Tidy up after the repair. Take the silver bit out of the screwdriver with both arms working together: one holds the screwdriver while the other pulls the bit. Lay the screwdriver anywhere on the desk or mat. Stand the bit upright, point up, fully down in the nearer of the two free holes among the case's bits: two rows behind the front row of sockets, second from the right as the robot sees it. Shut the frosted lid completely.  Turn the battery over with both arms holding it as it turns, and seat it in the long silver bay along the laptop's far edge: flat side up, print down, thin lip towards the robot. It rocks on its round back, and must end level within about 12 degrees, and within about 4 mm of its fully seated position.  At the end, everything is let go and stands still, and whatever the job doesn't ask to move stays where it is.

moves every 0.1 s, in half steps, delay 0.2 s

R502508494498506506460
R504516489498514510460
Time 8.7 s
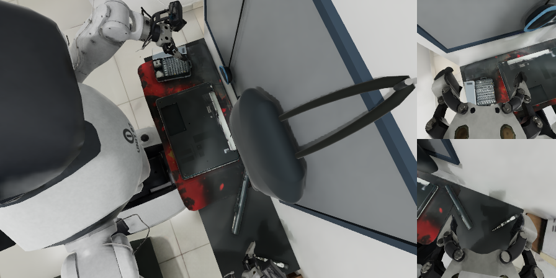C581 R553695184560558555568499426121e440679161 L482689369581559508509502400120e371677320

R508522484496522516460
R510528480496528522473e507492488
R510530480495528524485e512488481
R506532479493526523495
R508534479493528523500
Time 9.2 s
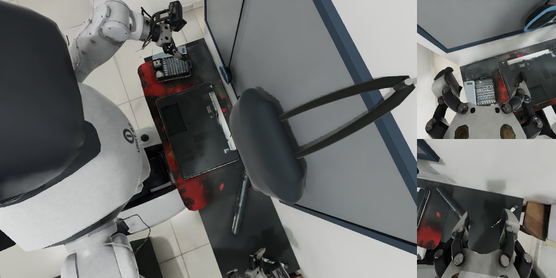C581 R555700179561568542552506415065e441678160 L482689369581559508509502400120e371677320

R510532480494528521500
R512530481496528522500e528482472
R511530478496528522500e532472463
R509532476493526523500
R507536477492528525500
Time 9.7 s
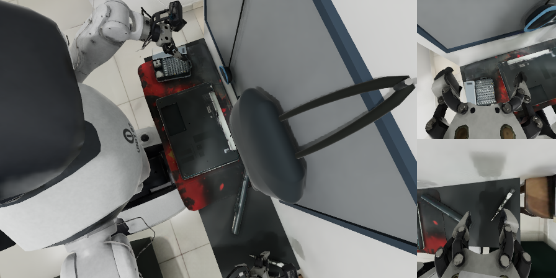C581 R557708173554581523526510404063e447676157 L482689369581559508509502400120e371677320

R511530478493528523500e544474474
R508528479496528522500e545466466
R506530472493528523500
R504534474493528523500
R504534474493528523500e550468483
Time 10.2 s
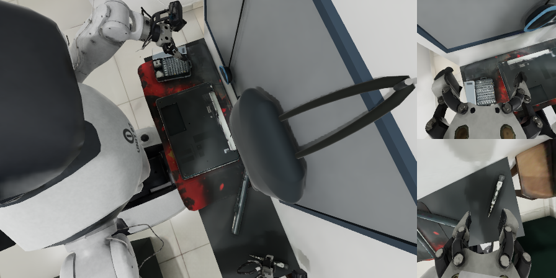C581 R558716167539592506497507400063e458670151 L482689369581559508509502400120e371677320

R500536477496528522500e548462480
R502522479495516513500
R507522494498508506500
R509524499499504504500
R509524499499504504500e520478488
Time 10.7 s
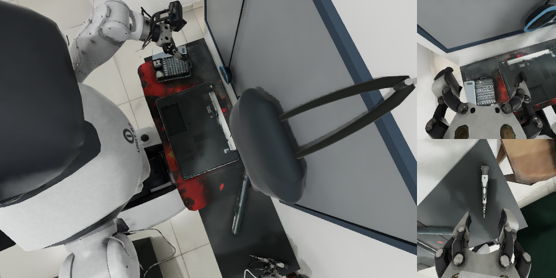C581 R559724162524597495476501403063e468665148 L482689369581559508509502400120e371677320

R506520500e519472484
R505514491497502503500
R503516497
R504514500499504502500
R504514501e513486494
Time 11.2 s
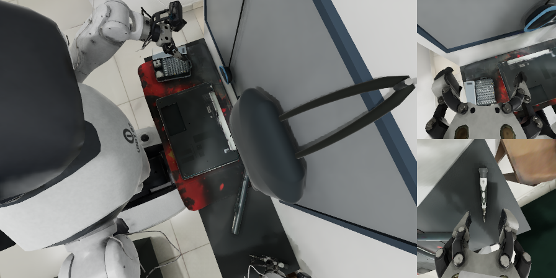C581 R560729161521598494473500404063e471662147 L482689369581559508509502400120e371677320

R504514501499502502500e514482492
R502508494
hold
hold
hold
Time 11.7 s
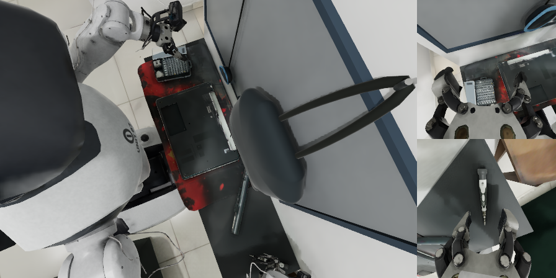C581 R561732161520598493471499404063e474660147 L482689369581559508509502400120e371677320

R500506500501500498477
R501510503501500498477
R499510504501500498486
R499512504
R498514506499500497500e500496496
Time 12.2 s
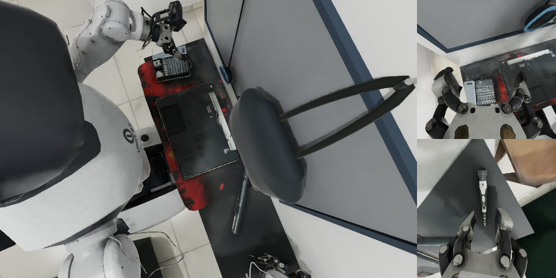C581 R561732161521598493471500404041e473661147 L482689369581559508509502400120e371677320

R499512504e500494496
R497512501
R501512503499500497500
R500510504
R498512506499498497500
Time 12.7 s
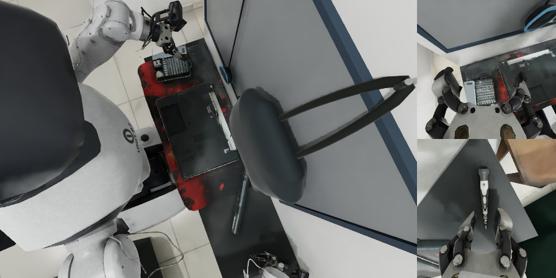C581 R562735162523597493471500404040e473661147 L482689369581559508509502400120e371677320

R499512504
R498512506
R499512504499500497500
R500512504
R498510506
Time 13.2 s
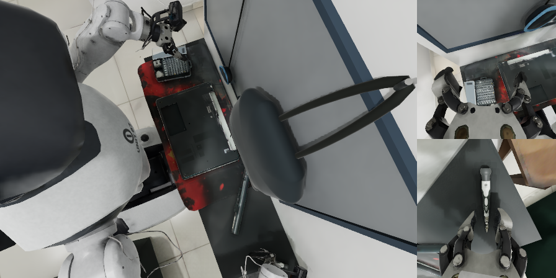C581 R562738163525597492471500404040e472662148 L482689369581559508509502400120e371677320

R499510504
R500512500
R500514500
R499514502
R499514502
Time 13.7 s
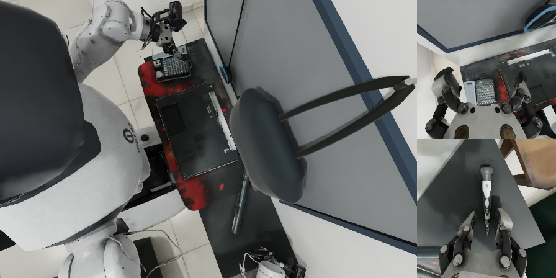C581 R562740164526596492471499404040e472664149 L482689369581559508509502400120e371677320

R497514501
R496518500
R500500500500500500500
R500500500
hold
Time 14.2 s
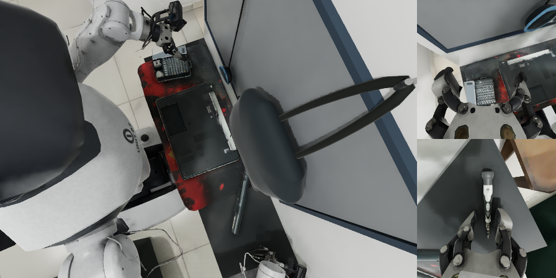C581 R563741164527596492471500404040e472664149 L482689369581559508509502400120e371677320

R497504501
R496504500
R491504501499500502492
R487506501499500502492
R485506501499498502494
R487506499499500502467
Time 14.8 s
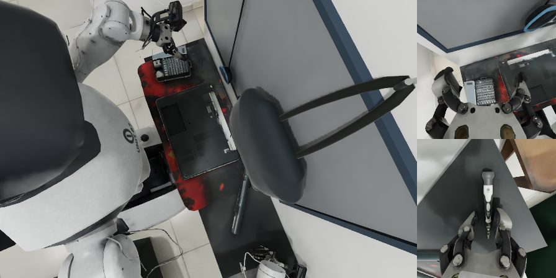C581 R563741164527596492471500404038e472664150 L482689369581559508509502400120e371677320

R492506499501500503467
R494506500501500503480
R494506500499500502489
R494506500499500502489
R494504500499500502489
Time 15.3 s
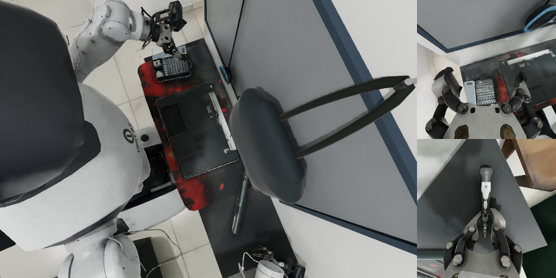C581 R562741164527596492472500404012e471664149 L482689369581559508509502400120e371677319

R496504500
R496504500
R496504500
R496504500
R496504500
R496504500
R496504500
R496504500
R490484498 L505502482501504498460
R484464496 L507506464499508497460
R489440500503500499490 L510510446497512497460
R493426506 L512510440498514495460
R495436507503500499490 L512508447498512495460
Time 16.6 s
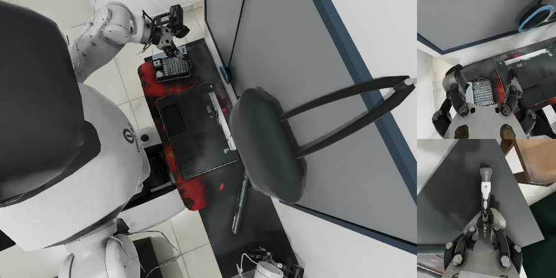C581 R560739164525596492471499404012e470663147 L483690366581558506506501400090e371677318

R490454531510504497490 L509508450499512497462
R486464553517508496490 L510508446500514496478
R484468564519506495490 L510508446498514495491
R480476563519506495490 L510510446497512497500
R476486568521508495490 L509510448497512497500
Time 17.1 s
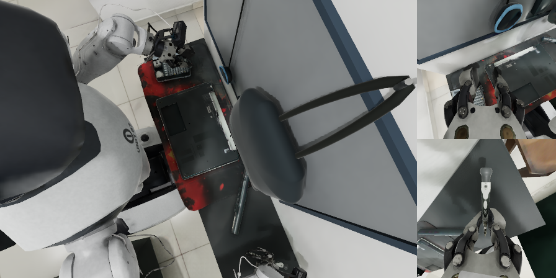C581 R556725171527596499467508406012e467659143 L486692351584554495494500400027e369676313

R473490571523510496490 L511508444498512495500
R483492543514506497490 L507506466499506497500
R484490541514504497490 L506506464499508497500e486492509
R479488554519508495490 L508506456500510496500e482490514
R471488570524510494490 L506510445499514497500
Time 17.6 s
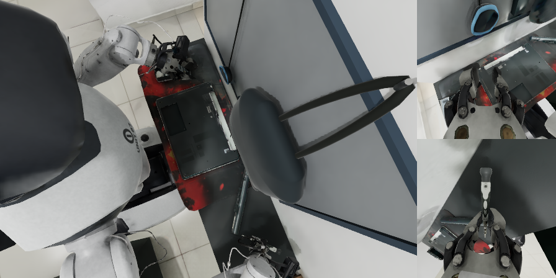C581 R550722185529595513462524411012e460665146 L489694340585551487485499401027e368676310

R482492542512506496490 L505506465498508499500
R484492541512506496490 L504506467498508499500
R479490554517508496490e462540543 L506508457499510497500
R469488569523508496490e450550556 L508510445498512495500e489494511
R481490544516506498490 L505508465499508497500e487492516
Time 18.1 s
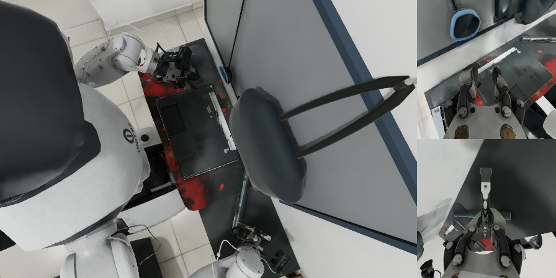C581 R545721198534591524457537418012e453672152 L491695330585548479477500403027e366674311

R482490540514506497490 L502510467500508500500
R478488552519510495490 L506510457499510497500
R469488569523510496490 L508510445497512497500
R482492540514506497490 L505508465498508499500
R482492542514506497490e462524560 L507504466499508497500e497498518
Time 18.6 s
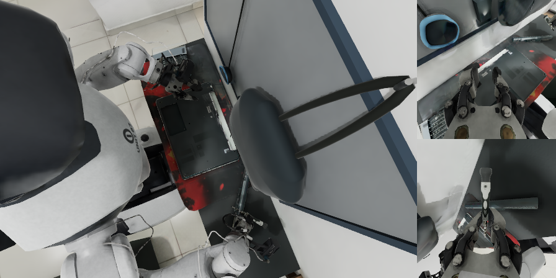C581 R539719210537586535453550427012e444680162 L493696321585546473470500405027e365674313

R477490553517510496490e447528580 L508506456500510496500e498498523
R467486573525510497490 L508510445500514496500
R482490542514506497490 L507506466499508497500
R480492540514506497490 L506504468499508497500
R477488553517508494490e447502580 L508506456499510497500
